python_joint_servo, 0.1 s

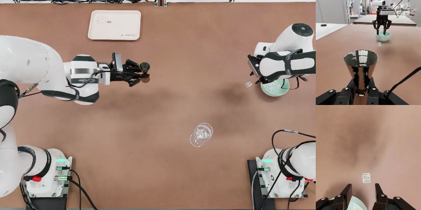R joints 13 -3 -4 -154 3 152 -105, 405 -457 100, 1 2 -100, 92 38 2, 45. L joints -69 14 33 -142 -127 123 153, 396 80 168, 18 -92 -35, -98 -19 0, 24. Camera -78 15 1020, 35 1 -94, 0 -100 -1
right.servo_j([0.228, -0.051, -0.065, -2.696, 0.046, 2.658, -1.825])
right.gripper.move(0.045)
left.servo_j([-1.210, 0.252, 0.568, -2.480, -2.219, 2.152, 2.665])
left.gripper.move(0.024)

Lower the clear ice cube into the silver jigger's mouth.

right.servo_j([0.225, -0.002, -0.065, -2.668, 0.005, 2.660, -1.840])
left.servo_j([-1.211, 0.237, 0.577, -2.491, -2.217, 2.144, 2.676])
left.gripper.move(0.000)
